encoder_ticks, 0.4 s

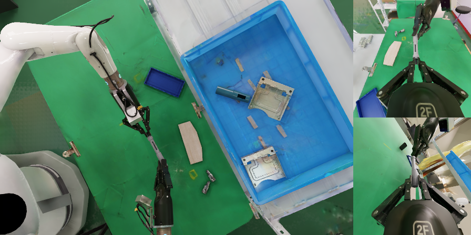R joints 52 -50 -16 32 -56 -89 -86, 402 -105 117, 35 90 -25, 57 0 82, 20. L joints -87 46 67 -65 57 67 -4, 396 27 126, 6 -79 -61, -100 -8 0, 11. Camera 500 -25 1256, 3 5 -100, 91 -41 0
2640,1477,1868,2408,1414,1037,1065,20,1059,2573,2814,1313,2695,2813,2003,11

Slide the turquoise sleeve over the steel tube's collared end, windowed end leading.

2640,1477,1868,2408,1414,1035,1065,0,1059,2568,2810,1312,2690,2818,2001,26
